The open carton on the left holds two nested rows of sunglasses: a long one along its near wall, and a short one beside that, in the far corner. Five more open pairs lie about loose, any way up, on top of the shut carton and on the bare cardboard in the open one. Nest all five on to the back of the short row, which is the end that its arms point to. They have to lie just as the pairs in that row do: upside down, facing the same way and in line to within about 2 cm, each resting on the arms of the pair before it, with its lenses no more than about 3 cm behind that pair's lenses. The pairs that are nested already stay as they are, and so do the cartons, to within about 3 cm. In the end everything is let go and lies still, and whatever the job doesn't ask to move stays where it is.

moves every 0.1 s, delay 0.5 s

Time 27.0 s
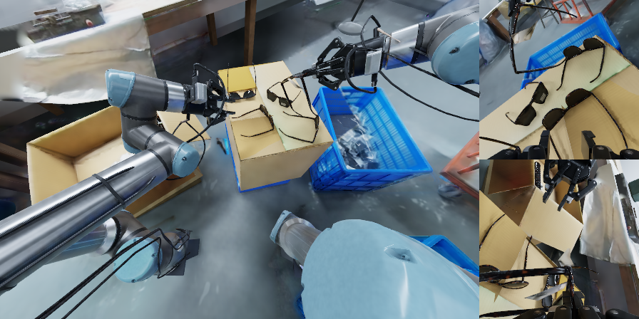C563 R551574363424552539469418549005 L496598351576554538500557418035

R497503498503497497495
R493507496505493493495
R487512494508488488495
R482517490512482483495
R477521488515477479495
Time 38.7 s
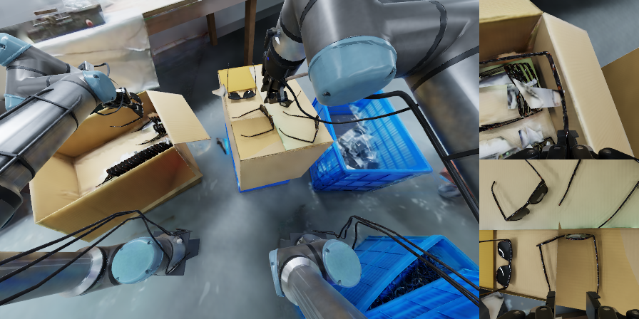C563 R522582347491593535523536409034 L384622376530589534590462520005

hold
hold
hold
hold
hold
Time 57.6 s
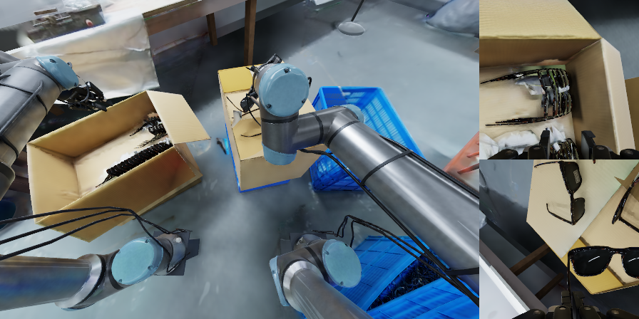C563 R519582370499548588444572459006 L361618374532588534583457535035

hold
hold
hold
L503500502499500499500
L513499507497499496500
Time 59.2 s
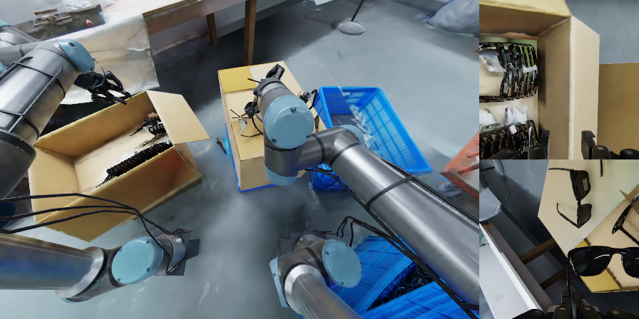C563 R521582362498542591451579463006 L384616384549585518573449546035

L627478509458494488500
L603482505466495491500
L616479501460495492500
L624476496456495495500
L600481495465496497500
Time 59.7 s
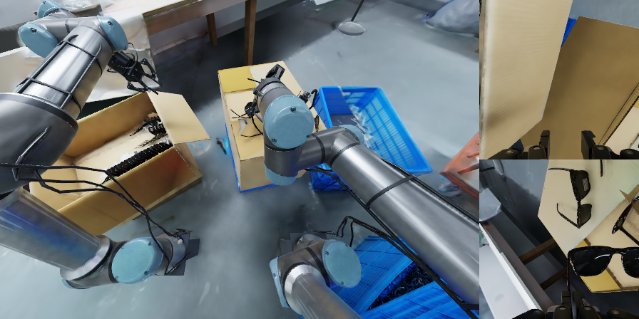C563 R521582363498542591451579463006 L418611392565575494559454567035

L609479491460496499500
L613478486458496501500
L620477481455496503500
L621477477455496505500
L613480475457497507500
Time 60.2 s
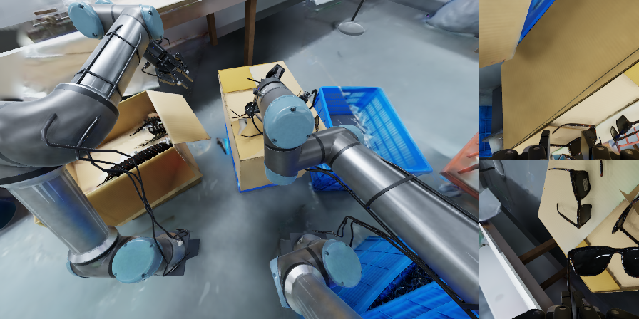C563 R521582363498542591451579463006 L453605394573561470551479583035

L599483476462498508500
L580487479469498508500
L558491484478499506500
L537494489486499504500
L521497494492500503500
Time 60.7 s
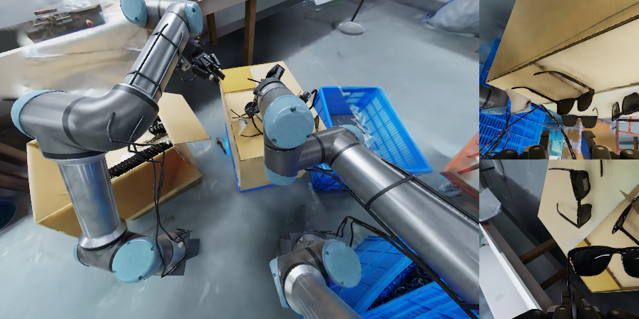C563 R521582362498542591451579463006 L487598389575543450548518586035

L511498497496500501500
L505499499
L503500499
hold
hold
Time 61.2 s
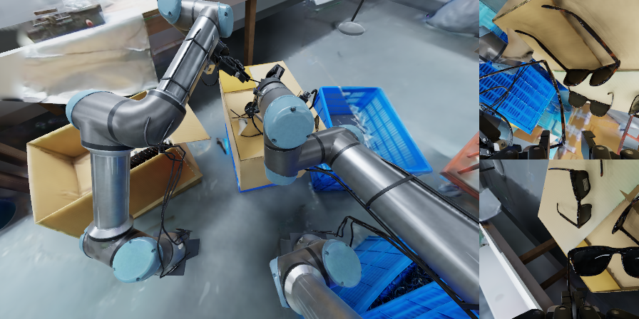C563 R521582362498542591451579463006 L509594384573532440544545577035

hold
hold
hold
hold
hold
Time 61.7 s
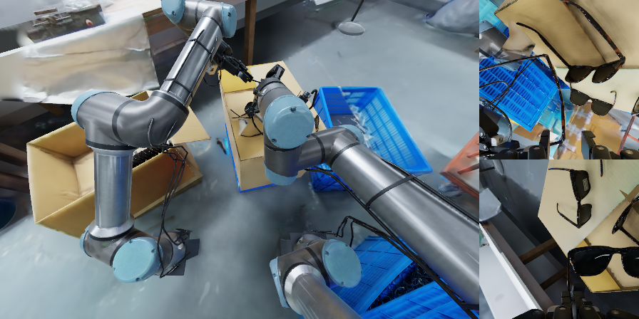C563 R521582362498542591451579463006 L511594383573531439544548576035

L502501498
L510504493499499501500
L520507485
L527510476497498501500
L529513471497498501500
L525512472497498501500
L518508479
L511505486
L506502493
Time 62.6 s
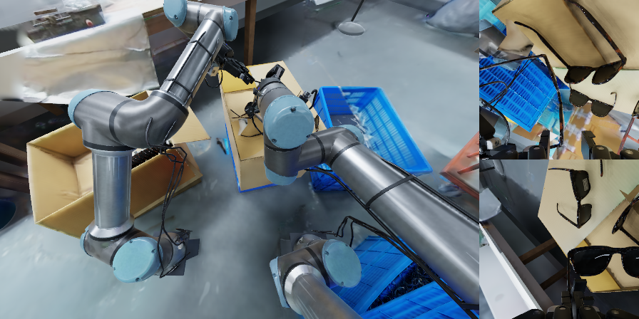C563 R521582362498542591451579463006 L513595382573531439543548576035

L503500496
L501499498
hold
hold
L500499500500500500466
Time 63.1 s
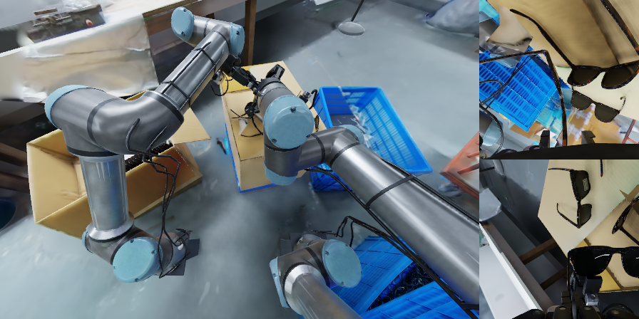C563 R521582362498542591451579463006 L520599375574530439541551575035

L500499500500500500466
L500500500500500500466
hold
L500500500500500500476
L500500501500500500490
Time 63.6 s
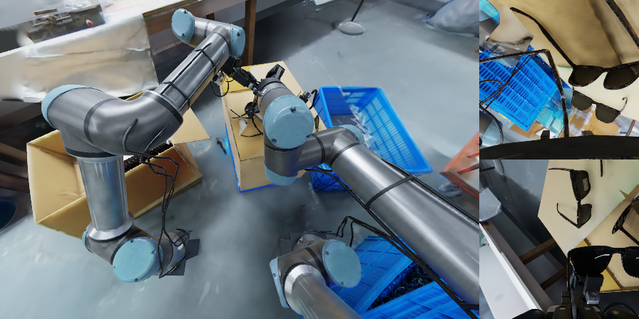C563 R521582362498542591451579463006 L521599374574530440541551575035

hold
hold
hold
hold
hold
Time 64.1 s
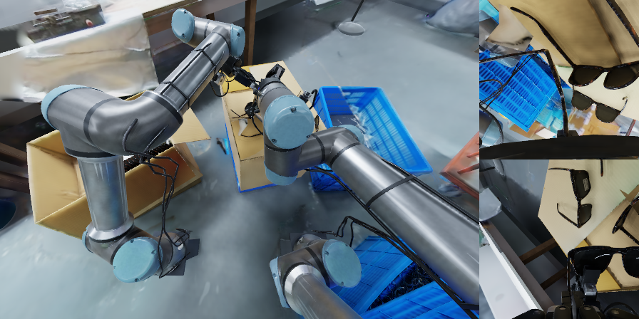C563 R521582362498542591451579463006 L521599374574530440541551575005

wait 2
R500501501500500500528
R500501501500500500528
R500500500500500500528
R500500500500500500528
R500499500500500500516
hold
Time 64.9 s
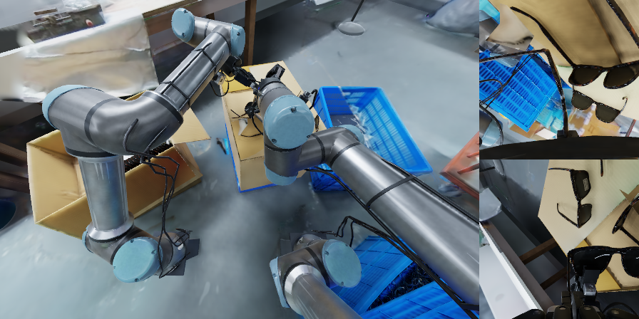C563 R521582362498542591451579463006 L521599374574530440541551575005

hold
hold
hold
hold
hold
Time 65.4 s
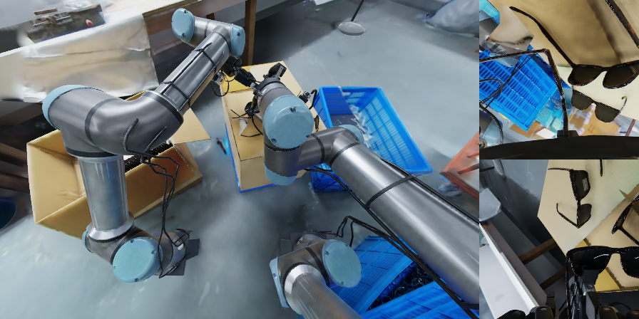C563 R520582363498542591451579463034 L521599374574530440541551576005

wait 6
R500495489
R500486470
R501483460
R501486464
R501491474
R501495485
R500498492
R500500497
hold
R500502502
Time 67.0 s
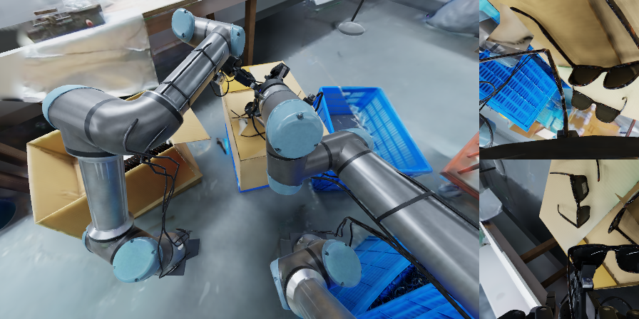C563 R521578355498542591451579463034 L521599374574530440541551575005

R500502503
R500501503
R500501503
R500500502
hold
